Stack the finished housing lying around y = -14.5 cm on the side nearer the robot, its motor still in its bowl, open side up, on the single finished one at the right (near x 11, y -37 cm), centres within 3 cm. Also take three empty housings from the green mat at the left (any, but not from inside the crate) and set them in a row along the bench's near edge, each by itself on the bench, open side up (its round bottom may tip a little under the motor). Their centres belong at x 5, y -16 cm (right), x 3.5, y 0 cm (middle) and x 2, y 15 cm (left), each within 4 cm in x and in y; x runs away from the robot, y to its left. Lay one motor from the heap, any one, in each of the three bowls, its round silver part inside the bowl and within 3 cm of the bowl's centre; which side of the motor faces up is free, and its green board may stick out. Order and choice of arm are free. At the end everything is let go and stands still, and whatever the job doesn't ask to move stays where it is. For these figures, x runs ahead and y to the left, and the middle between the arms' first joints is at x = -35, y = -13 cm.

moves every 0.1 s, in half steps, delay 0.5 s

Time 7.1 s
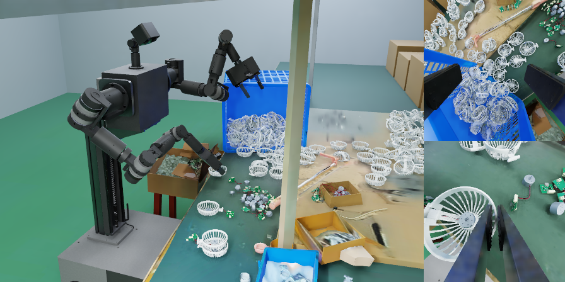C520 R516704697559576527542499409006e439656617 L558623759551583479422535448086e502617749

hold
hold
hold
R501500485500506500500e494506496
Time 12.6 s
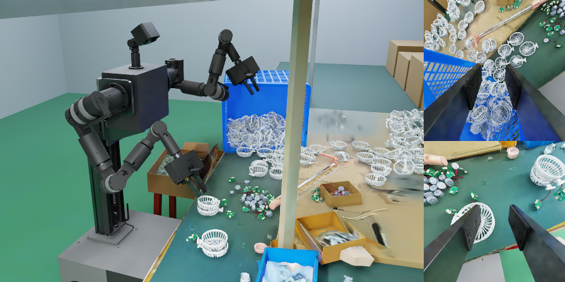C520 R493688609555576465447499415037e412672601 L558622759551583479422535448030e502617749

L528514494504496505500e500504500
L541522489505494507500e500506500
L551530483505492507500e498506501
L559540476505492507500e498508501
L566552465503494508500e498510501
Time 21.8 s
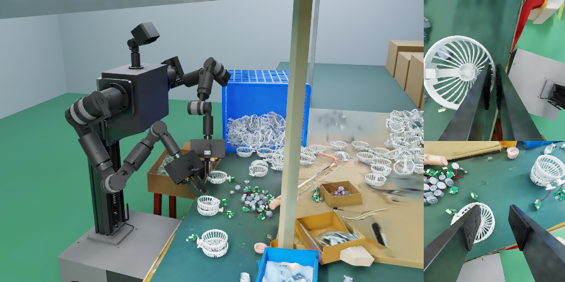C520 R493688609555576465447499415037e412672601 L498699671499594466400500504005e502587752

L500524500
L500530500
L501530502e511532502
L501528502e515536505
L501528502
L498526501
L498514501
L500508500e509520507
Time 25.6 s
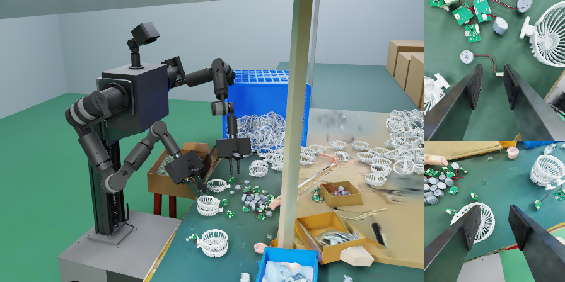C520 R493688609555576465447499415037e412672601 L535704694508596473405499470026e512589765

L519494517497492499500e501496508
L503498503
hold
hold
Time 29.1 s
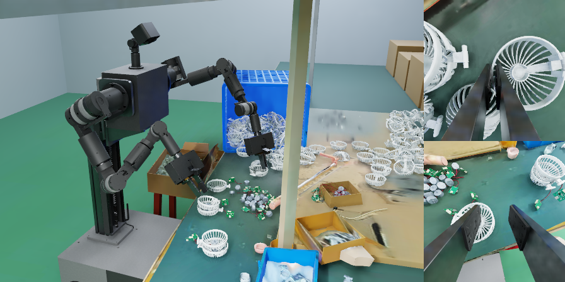C520 R493688609555576465447499415037e412672601 L569708719522594474423500436004e517589773

L502478499
L500490500
hold
hold
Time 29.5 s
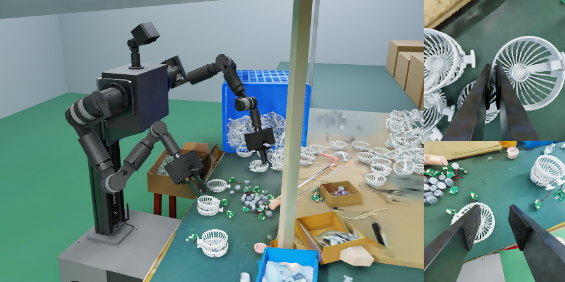C520 R493688609555576465447499415037e412672601 L569702720522594474423500437004e516585774

hold
hold
L485506495502510499500e500500500
L441520483504532501500e501500502
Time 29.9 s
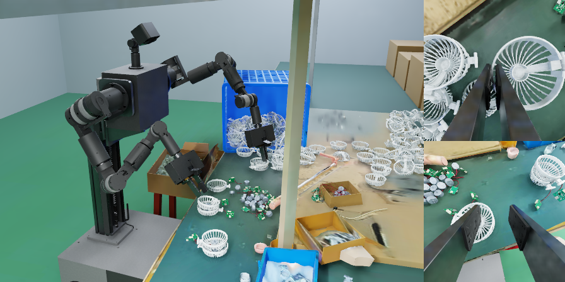C520 R493688609555576465447499415037e412672601 L569699720522594474423500437004e515583775

L391530469505558502500e502500506
L359532462501574502500e503500508
L350526463498578501500e503500508
L368514471496568501500e502500506
L413506483496542501500e501500504
L466502493498514501500e501500502
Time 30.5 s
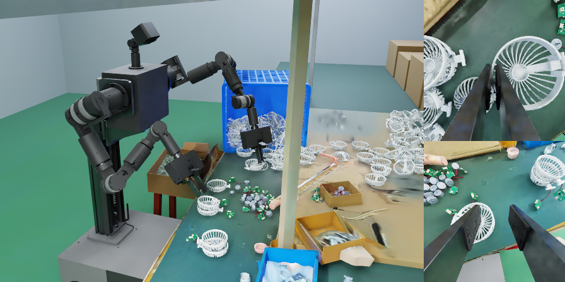C520 R493688609555576465447499415037e412672601 L560702717517595472413501451004e515582775

L495500498
hold
hold
hold
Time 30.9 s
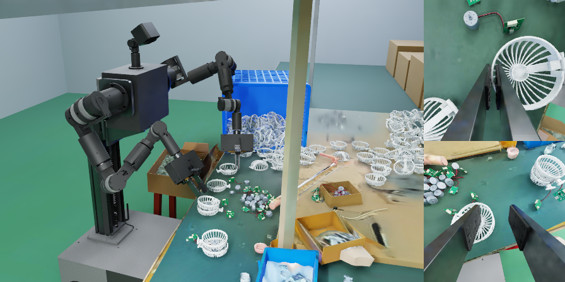C520 R493688609555576465447499415037e412672601 L532706710500594467400500500004e516582777

L497508499
L497516499
L500516500
L500512500
L500506500500502500523
L498502501500502500523
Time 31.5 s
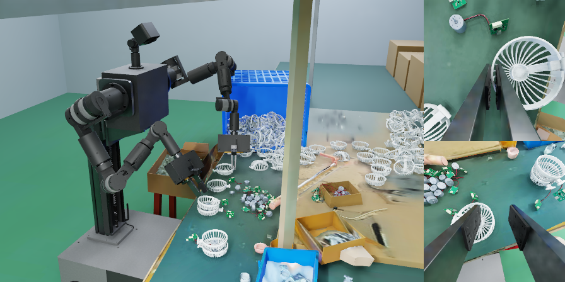C520 R493688609555576465447499415037e412672601 L529707710498594466400499504004e516583777

L501500502500500500508
L500500500
hold
hold
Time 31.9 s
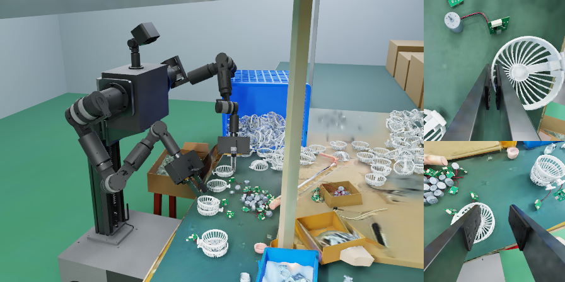C520 R493688609555576465447499415037e412672601 L529709709498594466400499504011e516584776

L500488500
L500476500
L502472499
L500476500
L500476500
L500472500
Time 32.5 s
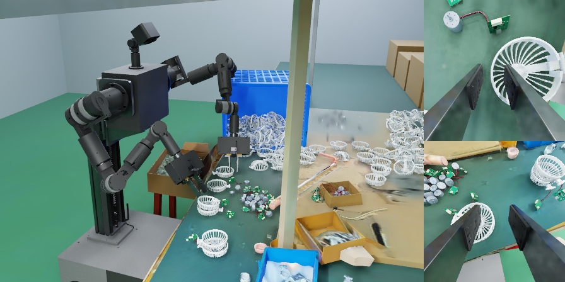C520 R493688609555576465447499415037e412672601 L529709709498594466400500504027e516584776

L500474500
L500488500
hold
hold
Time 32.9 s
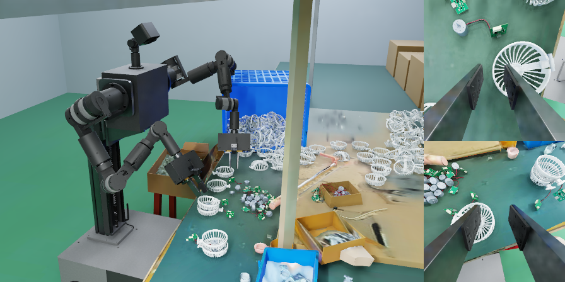C520 R493688609555576465447499415037e412672601 L529704710498594466400500505027e516581778

hold
L505512538512502498500e498496501
L516536639541506496500e492482496
L531538748572508493500e484468491
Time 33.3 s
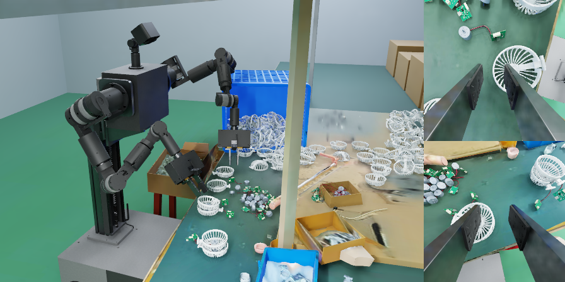C520 R493688609555576465447499415037e412672601 L529700710498594466400500505027e515578779

L536506804586506492500e479460490
L530468783579502495500e480464492
L517460687552500498500e487476494
L507480572521500499500e495492498
L502496510
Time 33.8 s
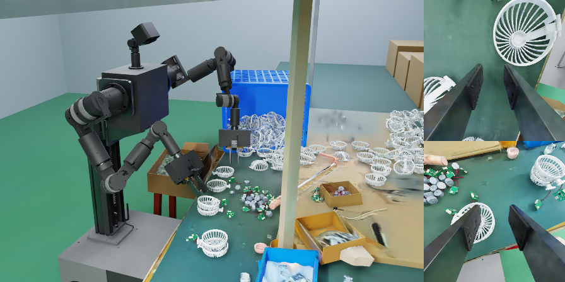C520 R493688609555576465447499415037e412672601 L531705730499599487400500507027e514576779

hold
hold
hold
L503512497
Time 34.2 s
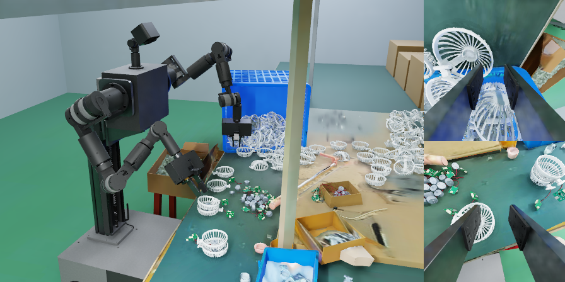C520 R493688609555576465447499415037e412672601 L536701779502594534400499508027e511570777

L505524496
L501522497
L500522500
L500526500
L500528500
L500516500
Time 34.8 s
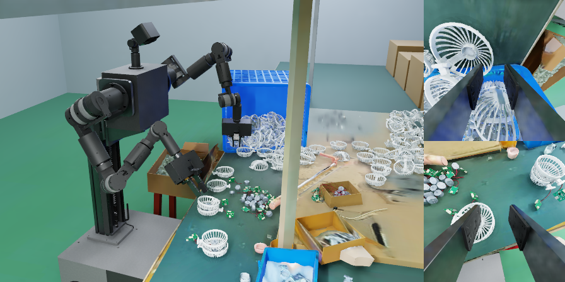C520 R493688609555576465447499415037e412672601 L536702779502594534400499509027e511571777

L500510500
L500510500
L498508501500500500495
L500502500500500500495
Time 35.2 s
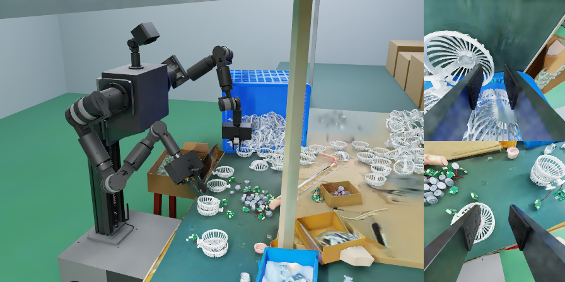C520 R493688609555576465447499415037e412672601 L536707778502594534400499509027e512575775

L500500500500500500492
L500500500501500502492
L500500500500500500492
L500500500500500500492
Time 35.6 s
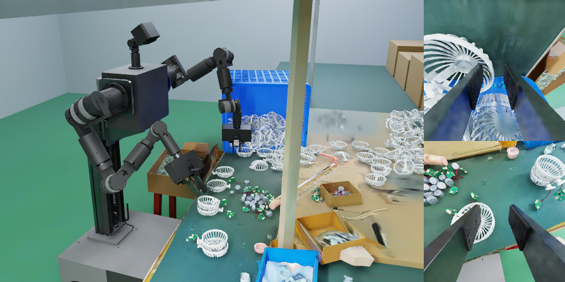C520 R493688609555576465447499415037e412672601 L536709778502594534400499509026e513577774

L500500500500500500494
L500500500500500500495
L500500500500500500495
L500500500500500500495
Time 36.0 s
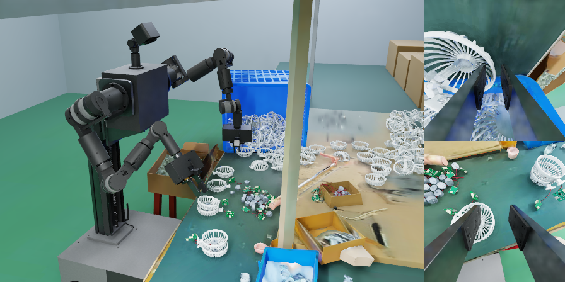C520 R493688609555576465447499415037e412672601 L537709778503594534400499509017e513577774

L500500500500500500495
hold
hold
L500500500500500500506
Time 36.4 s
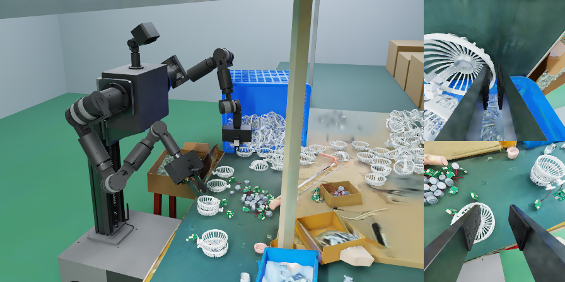C520 R493688609555576465447499415037e412672601 L537710778502594534400499509007e513577774

L496500489
L492498479
L491498476
L492500477
L493500481
L492500484
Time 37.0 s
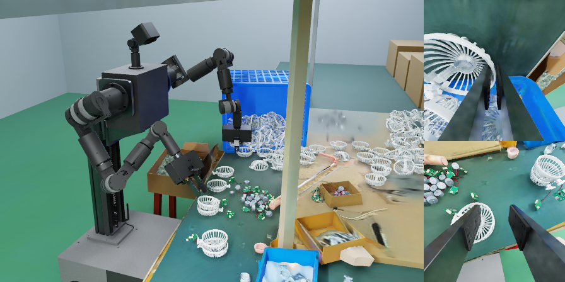C520 R493688609555576465447499415037e412672601 L537710778502594534400499509006e513577774

L494500483
L495500485
L493500488
L496500489
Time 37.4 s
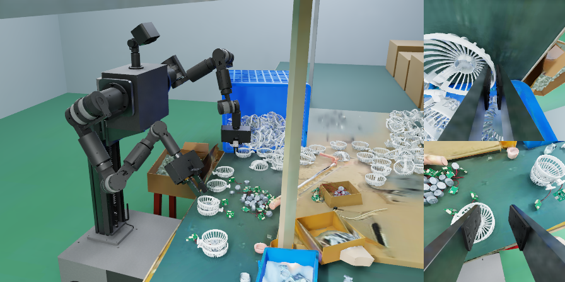C520 R493688609555576465447499415037e412672601 L535709774503594534400499509006e512577771

L497500492
L497494491
L495490485
L495482487
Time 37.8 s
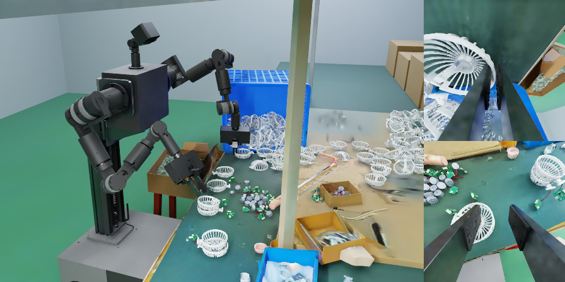C520 R493688609555576465447499415037e412672601 L534709770503594534400499509006e511578770

L497476492
L499484496
L499496498
hold
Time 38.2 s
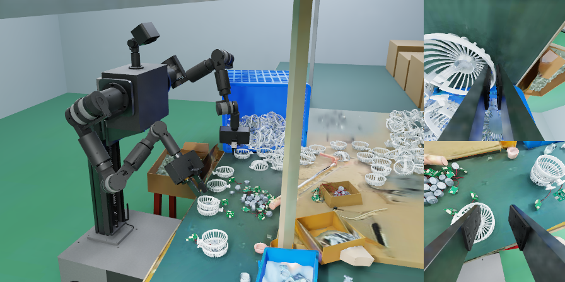C520 R493688609555576465447499415037e412672601 L533709768502594534400499509006e511578769

hold
L475500460500496500500e487504475
L416504392500490500500e461514429
L394508385500492500500e453518423
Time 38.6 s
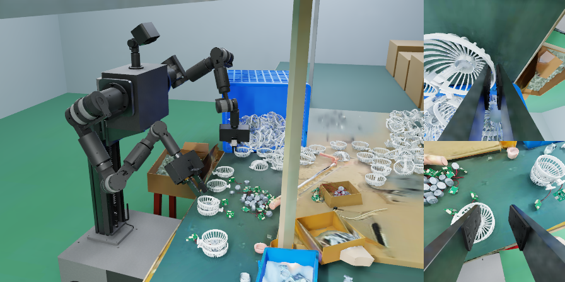C520 R493688609555576465447499415037e412672601 L533705767503594534400500509006e509576768

L440506445e475510460
L488502490
hold
hold
hold
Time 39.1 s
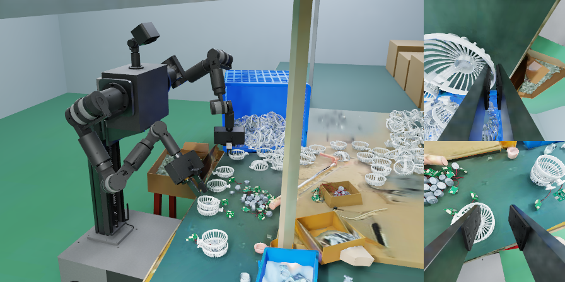C520 R493688609555576465447499415037e412672601 L522705753502594534400500504006e506577761

L499508503
L499516503
L500514500
L500512500e517518511
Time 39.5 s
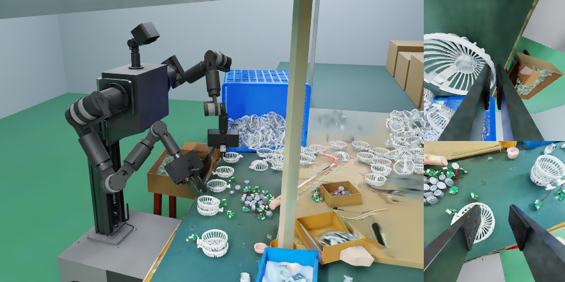C520 R493688609555576465447499415037e412672601 L517706748501594534400500504006e503578757

L500506500500500500521e516514514
L499502498501500502521
L500500500500500500507
hold
hold
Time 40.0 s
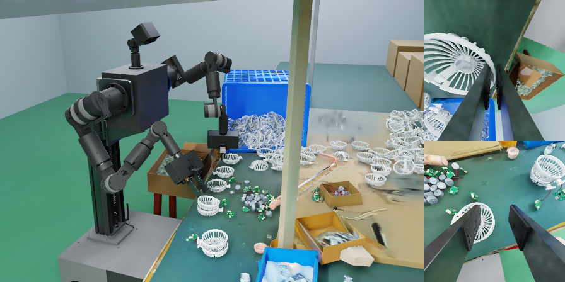C520 R493688609555576465447499415037e412672601 L517708749501594535400500504006e503580757

hold
L500488500
L500476500
L500472500
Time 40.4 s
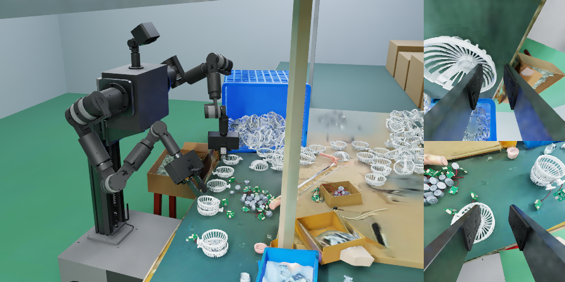C520 R493688609555576465447499415037e412672601 L517709749501594535400500504026e505581758

L500476500
L500476500500500500511e509492520
L500472500500500500511e511492524
L502476499
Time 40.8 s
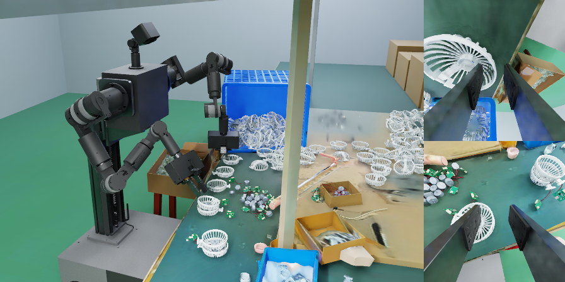C520 R493688609555576465447499415037e412672601 L518707749501594535400500504026e505580759

L500488500
hold
hold
hold
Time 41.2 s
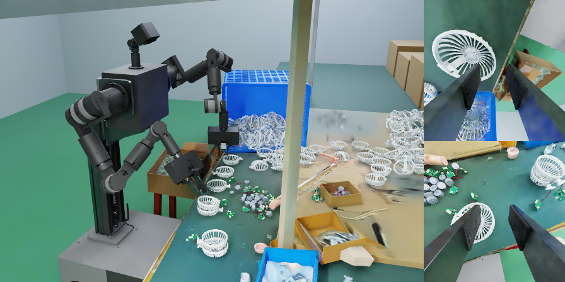C520 R493688609555576465447499415037e412672601 L518702749501594535400500504035e505577761

hold
L505502490e501504497
L517506464492496496500e502512493
L529510432485492493500e502520489
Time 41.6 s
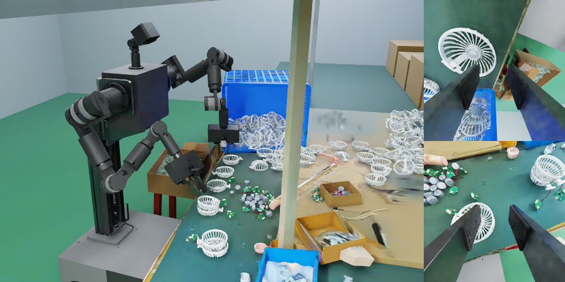C520 R493688609555576465447499415037e412672601 L518700749501594535400500504037e506576763

L541512402479488490500e502530482
L549512382475486490500e503538478
L551508371472484489500e500544477
L551502366470482488500e500546477
L551496371469480490500e498546477
L549490382469480492500e496544478
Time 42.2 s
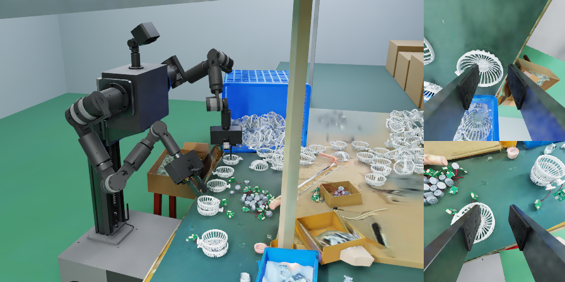C520 R493688609555576465447499415037e412672601 L522701739503596527400504499037e506578762

L543488397472480493500e495540481
L536488419477482496500e494536483
L528488441484486497500e495528487
L516494467491492499500e497518491
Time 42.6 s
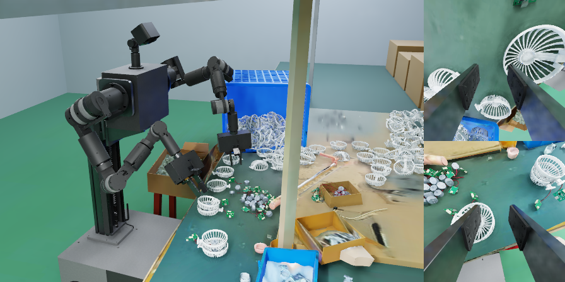C520 R493688609555576465447499415037e412672601 L534702711510599507402511485037e506587757

L504500488e499506496
hold
hold
hold
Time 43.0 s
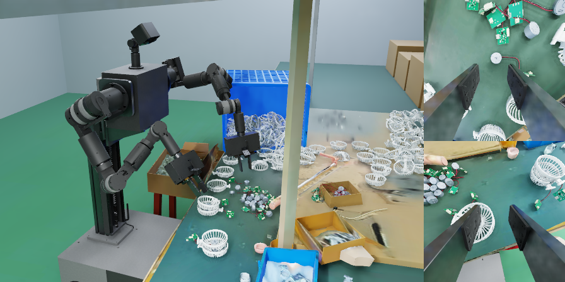C520 R493688609555576465447499415037e412672601 L543699691515598490406511469037e505594753

hold
L499512498
L499524498
L499528496
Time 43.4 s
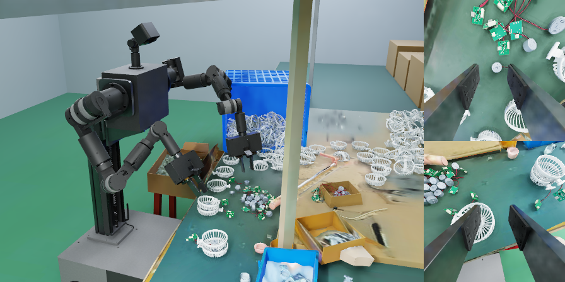C520 R493688609555576465447499415037e412672601 L544698688515598488406510466037e505597752

L501528496
L501528496
L499530496
L499518498e506522506
L500518500e507522508
L501524502
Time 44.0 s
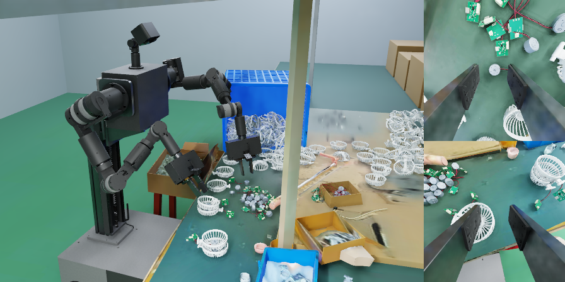C520 R493688609555576465447499415037e412672601 L544703687515598487406510466037e504600751

L498530501
L500522500
L498516501
L500512500
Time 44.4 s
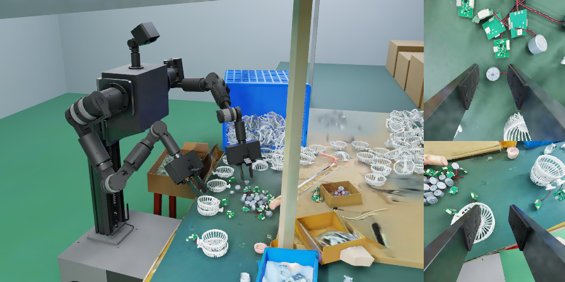C520 R493688609555576465447499415037e412672601 L544707686515598487406510467037e504605750

L500508500500500500495
L500502500500500500495
L500500500500500500492
L500500500500500500492
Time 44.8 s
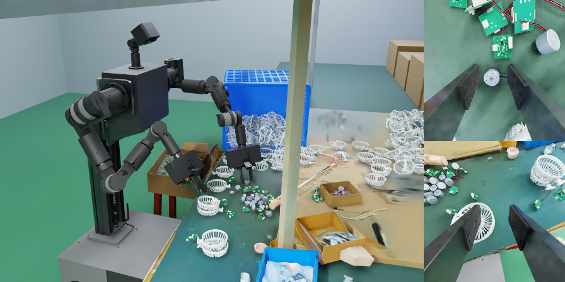C520 R493688609555576465447499415037e412672601 L544712686515598487406510466037e504610750

L500500500500500500492
L500500500500500500492
L500500500500500500492
L500500500500500500492
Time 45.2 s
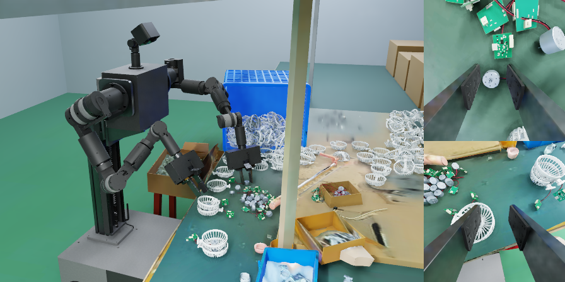C520 R493688609555576465447499415037e412672601 L544713686515598487406510466032e503611750

L500500500500500500495
L500500500500500500495
L500488500500500500506
L500476500
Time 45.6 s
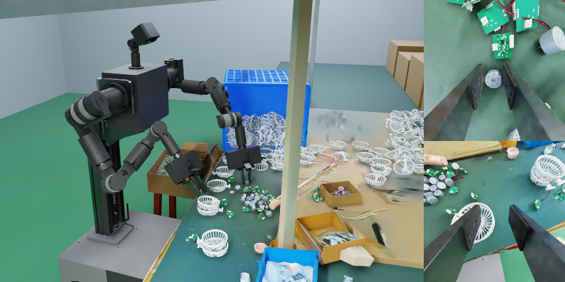C520 R493688609555576465447499415037e412672601 L544713686515598487406510466024e503611750

L502470499e514484514
L502470499e514486514
L501472502
L500482500
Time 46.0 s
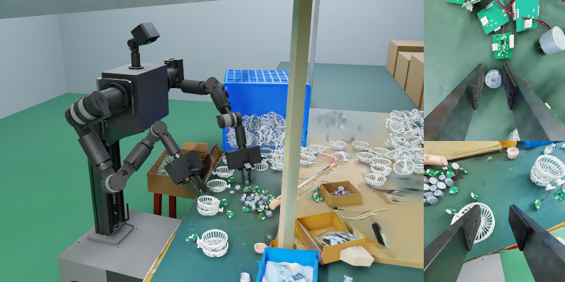C520 R493688609555576465447499415037e412672601 L544713686515598487406510466024e504610750

L502480499
L500476500
L500470500
L500470500
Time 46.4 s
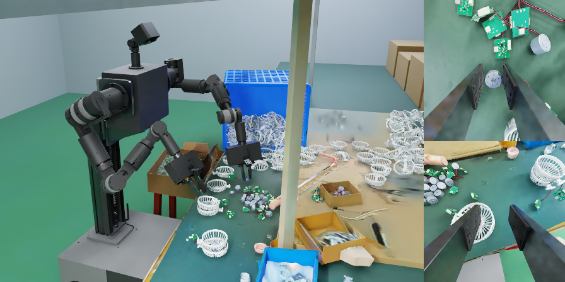C520 R493688609555576465447499415037e412672601 L544708686515598487406510467024e505607752

L502470499
L502482499e508496510
L500494500e508504510
hold
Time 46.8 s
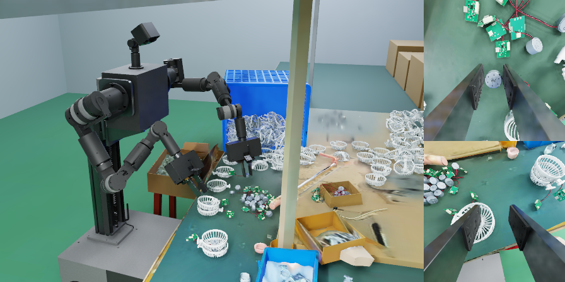C520 R493688609555576465447499415037e412672601 L544703686515598488406511467024e506604753

hold
hold
Le501496502
L496498501499496498500e501490504
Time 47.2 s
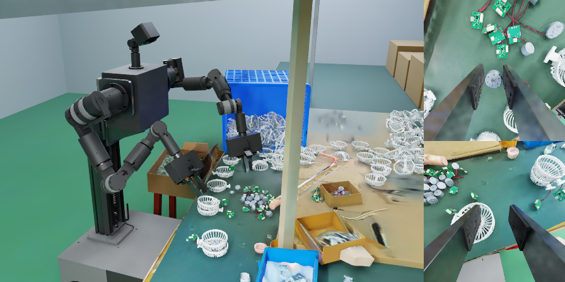C520 R493688609555576465447499415037e412672601 L544698686516598487406511467024e506601754

L491498503497492499500e501480504
L489496506497488499500e499472503
L488498513500482500500e496468499
L485500523500480500500e494462500
L484502531500474500500e495454504
L487504545500468500500e491452505
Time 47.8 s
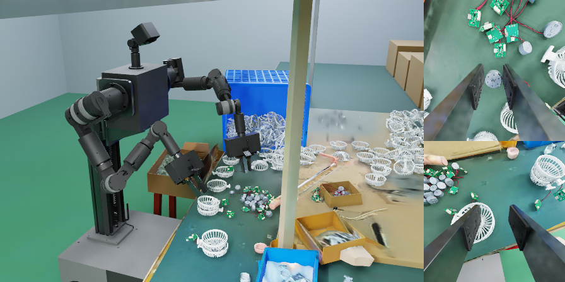C520 R493688609555576465447499415037e412672601 L543698686516598487407510464024e507600755

L486506560500464500500e489448506
L489506574503460501500e488446507
L490504584503456501500e486448507
L491502593503452501500e484448508
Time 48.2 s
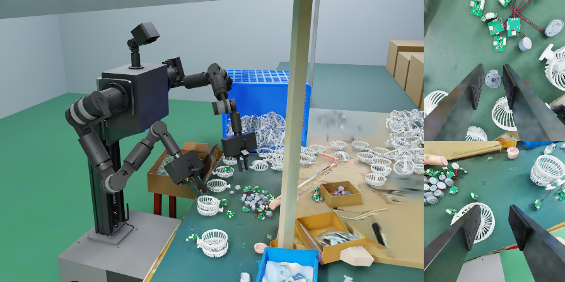C520 R493688609555576465447499415037e412672601 L539698690517598489413510451024e506593755

L491500599503448501500e482448509
L493496603502446499500e480450509
L492492601501448497500e481452511
L490490595499450498500e481458511
